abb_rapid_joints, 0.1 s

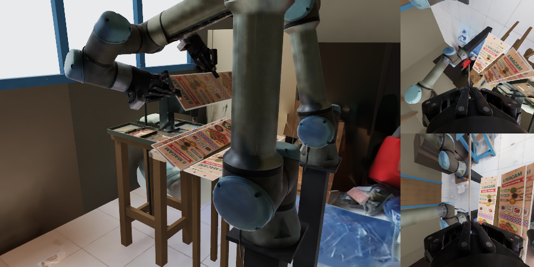R joints 94 -76 73 -45 -86 94, 381 -101 299, -67 3 -75, 75 -1 -67, 3. L joints 91 -89 108 -63 -152 96, 356 184 271, -32 -89 -33, 75 -2 -67, 3. Camera -206 924 421, 52 -81 -29, -84 -54 0
T_ROB_R: MoveAbsJ [93.5,-75.8,72.7,-45.4,-85.8,93.8], vmax, fine, tool0;
T_ROB_R: g_MoveTo 2.7;
T_ROB_L: MoveAbsJ [91.0,-89.3,108.2,-62.7,-152.2,96.2], vmax, fine, tool0;
T_ROB_L: g_MoveTo 2.7;

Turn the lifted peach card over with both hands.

T_ROB_R: MoveAbsJ [94.5,-83.5,75.9,-54.6,-86.7,95.6], vmax, fine, tool0;
T_ROB_R: g_MoveTo 0.0;
T_ROB_L: MoveAbsJ [91.5,-92.8,109.5,-72.2,-152.7,98.4], vmax, fine, tool0;
T_ROB_L: g_MoveTo 0.0;
